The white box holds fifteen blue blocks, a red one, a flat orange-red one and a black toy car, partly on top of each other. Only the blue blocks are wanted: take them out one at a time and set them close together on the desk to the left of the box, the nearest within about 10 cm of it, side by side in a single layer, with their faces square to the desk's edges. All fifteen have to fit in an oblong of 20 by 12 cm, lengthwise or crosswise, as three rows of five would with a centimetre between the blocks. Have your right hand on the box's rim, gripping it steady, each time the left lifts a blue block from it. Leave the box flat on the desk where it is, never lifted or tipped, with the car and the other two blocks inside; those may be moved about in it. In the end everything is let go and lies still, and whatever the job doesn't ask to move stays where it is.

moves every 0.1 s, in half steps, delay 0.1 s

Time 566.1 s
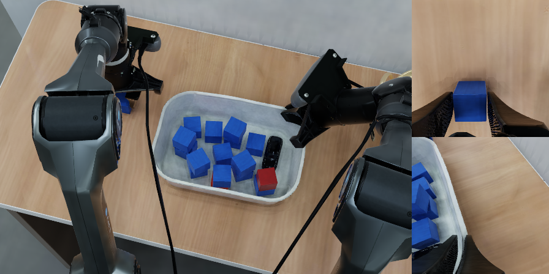C565 R538725370439573532559515579010 L463736380499600499598500482038

hold
L500480500
L502458499
L510436491500492500500
L516418483502486501500
L535420468506474500508
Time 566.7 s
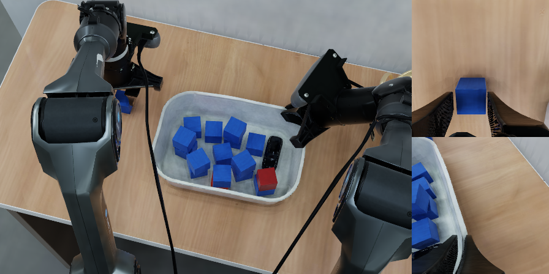C565 R538725370439573532559515579010 L463732379499600498599500485038

L553430455508466500508
L540454465504474499500
L544472455499472498500
L551480448499468498500
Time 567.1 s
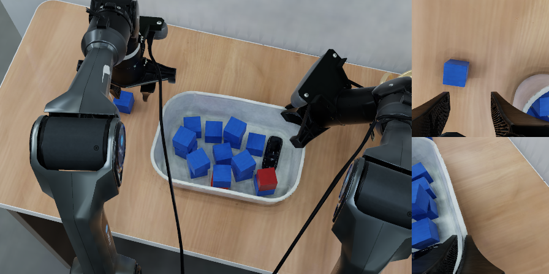C565 R538725370439573532559515579010 L469722375499600502600501500045

L547482451499470498500
L553484449499468498500
L558486446499464498500
L550490452498470499500
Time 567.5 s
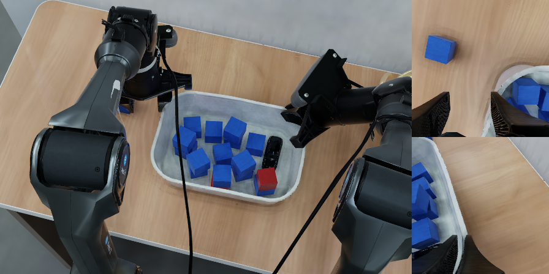C565 R538725370439573532559515579010 L477721368498600501599502516045

L553490449498468499500
L556490446498466499500
L550490452499470498500
L548490453499470498500
